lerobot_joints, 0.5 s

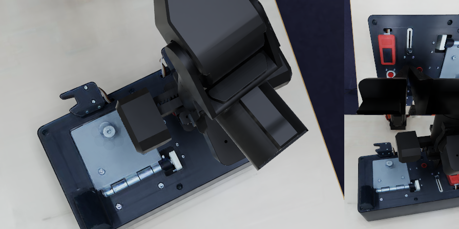R joints 22 93 70 -67 0 11, 264 104 102, 0 0 -100, 17 -98 0, 0. Camera 405 27 764, -21 6 -98, 28 96 0
{"j1.pos": 21.5, "j2.pos": 93.2, "j3.pos": 70.0, "j4.pos": -66.5, "j5.pos": 0.1, "j6.pos": 11.5, "grip.pos": 0}

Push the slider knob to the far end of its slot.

{"j1.pos": 20.0, "j2.pos": 98.1, "j3.pos": 74.3, "j4.pos": -65.6, "j5.pos": 0.2, "j6.pos": 9.8, "grip.pos": 0}
